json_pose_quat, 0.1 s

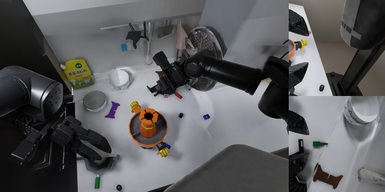R 642 -118 62, 46 21 -86, 40 -92 -1, 43. L 303 169 239, -56 -64 -53, 4 61 -79, 62. Camera 143 81 766, 54 -15 -83, -26 -97 0
{"right": {"position": [0.642, -0.118, 0.062], "rotation": [0.056, -0.945, -0.197, -0.254], "gripper": 0.043}, "left": {"position": [0.303, 0.169, 0.239], "rotation": [0.253, -0.144, -0.861, 0.416], "gripper": 0.062}}

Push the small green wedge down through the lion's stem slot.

{"right": {"position": [0.652, -0.114, 0.045], "rotation": [0.056, -0.945, -0.196, -0.254], "gripper": 0.042}, "left": {"position": [0.303, 0.169, 0.238], "rotation": [0.254, -0.145, -0.861, 0.416]}}
